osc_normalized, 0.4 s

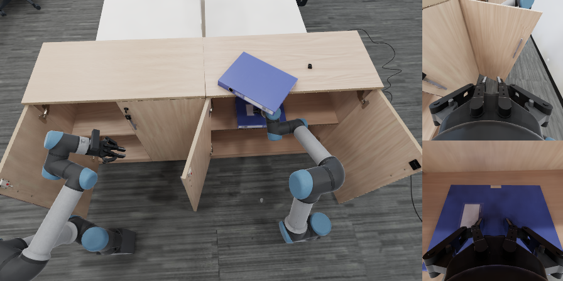R 713 -382 -353, 58 -1 -81, -2 -100 0, 54. L 351 397 -93, 5 -73 -68, -99 -11 5, 24. Camera -119 -3 948, 44 -3 -90, -6 -100 0

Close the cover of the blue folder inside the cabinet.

[-0.270, 0.002, 0.007, 0.000, 0.000, 0.000, -0.28, 0.135, -0.648, -0.214, -0.234, -0.040, -0.075, 0.43]
